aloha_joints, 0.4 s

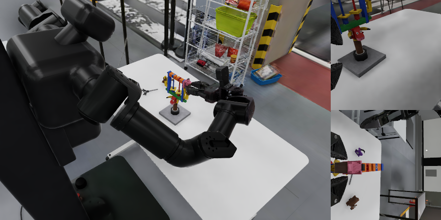R joints -44 -42 45 -80 -40 3 73, 470 -59 242, -11 96 -26, 99 11 -2, 28. L joints -25 89 -81 -151 -47 29 -8, 305 127 158, 60 -56 -57, -38 43 -82, 30. Camera -163 -689 924, 45 57 -69, 79 -61 1
[-0.441, 1.556, -1.422, -2.634, -0.828, 0.505, -0.147, 0.32, -0.770, -0.728, 0.788, -1.397, -0.698, 0.060, 1.276, 0.30]

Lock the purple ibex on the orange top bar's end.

[-0.582, 1.452, -1.299, -2.632, -0.738, 0.654, -0.863, 0.28, -0.773, -0.743, 0.778, -1.386, -0.711, 0.051, 1.299, 0.31]
